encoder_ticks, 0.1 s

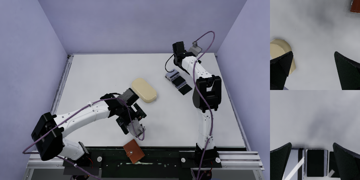R joints 10 132 114 -41 43 48, 549 -306 102, 50 -61 -62, -77 -64 0, 86. L joints -50 85 61 -47 20 91, 190 39 104, -6 -46 -89, -59 73 -34, 85. Camera -124 9 885, 53 3 -84, 1 -100 -2
2157,3548,3350,1582,2543,2589,86,1480,3014,2745,1511,2273,3084,85

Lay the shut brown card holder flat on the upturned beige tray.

2157,3548,3350,1582,2542,2589,86,1425,3004,2709,1434,2337,3037,86
